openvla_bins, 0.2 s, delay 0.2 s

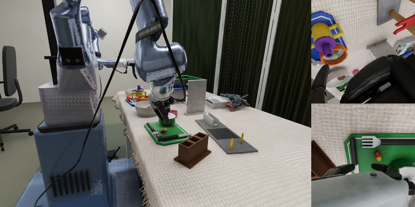R 33 62 580, 25 93 27, -31 -19 93, 31, tips -11 71 132, -10 124 138, -16 85 83, -34 84 78, -53 89 76. L -77 -200 1110, 54 82 -18, 84 -52 16, 104, tips 19 35 127, 20 156 135, 23 85 77, 39 86 69, 57 92 62. Camera 286, 0 -96 -28

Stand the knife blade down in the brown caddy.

129 132 125 129 127 125 71 128 128 128 128 128 128 128 128 128 128 128 128 128 128 128 128 128 128 128 128 128 255 128 128 128 128 128 128 128 128 128 128 128 128 128 128 128
